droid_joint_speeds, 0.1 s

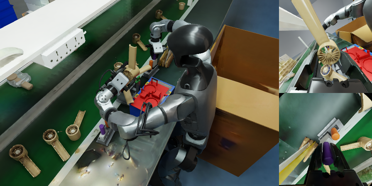R joints -103 -71 111 50 25 -58 75, 293 -275 109, -6 8 -99, 78 62 0, 20. L joints -86 73 -90 9 -85 -52 -67, 262 49 243, -13 -99 4, -85 9 -52, 55. Camera -78 568 801, 33 -59 -74, -87 -48 0

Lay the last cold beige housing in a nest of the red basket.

[-0.01, 0.00, 0.03, 0.01, 0.01, -0.01, -0.01, 1.00, 0.04, -0.14, 0.03, 0.04, -0.03, -0.04, 0.11, 0.82]
